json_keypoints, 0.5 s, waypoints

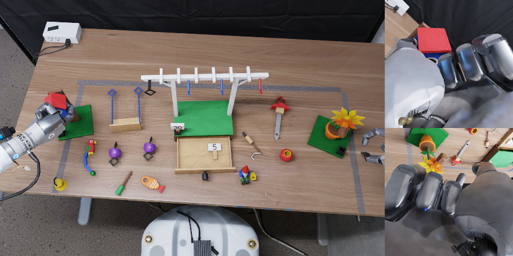R 399 -424 281, 12 52 -85, -95 30 4, 20, tips -45 -151 233, -41 -176 233, -20 -146 137, 1 -146 132, 19 -154 122. L 531 485 205, 95 24 -18, 25 -97 3, 49, tips -39 141 235, -39 202 236, -8 146 136, 12 148 131, 31 153 121. Camera 26 25 1133, 43 2 -90, 5 -100 0
{"right": {"points": [384.9, -485.6, 382.1, 418.7, -429.5, 279.6, 380.1, -417.5, 281.4], "thumb": [-44.6, -150.8, 233.2], "index": [-41.2, -176.5, 233.1], "middle": [-20.3, -145.7, 137.1], "ring": [0.6, -146.2, 131.6], "little": [19.5, -153.7, 122.0]}, "left": {"points": [416.6, 456.2, 226.3, 539.6, 451.4, 205.7, 522.4, 518.4, 203.5], "thumb": [-38.9, 141.1, 234.6], "index": [-38.9, 202.3, 235.9], "middle": [-7.8, 146.1, 136.2], "ring": [12.4, 147.9, 130.5], "little": [31.0, 153.5, 120.7]}}

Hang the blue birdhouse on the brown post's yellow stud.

{"right": {"points": [384.9, -485.3, 382.2, 419.4, -429.5, 279.7, 379.5, -417.1, 281.5], "thumb": [-44.3, -151.6, 232.9], "index": [-40.8, -175.3, 232.6]}, "left": {"points": [423.5, 457.4, 226.3, 540.9, 474.4, 205.0, 535.0, 497.5, 204.3], "index": [-38.8, 202.2, 235.9], "middle": [-7.9, 146.2, 136.1], "ring": [12.5, 147.8, 130.6]}}
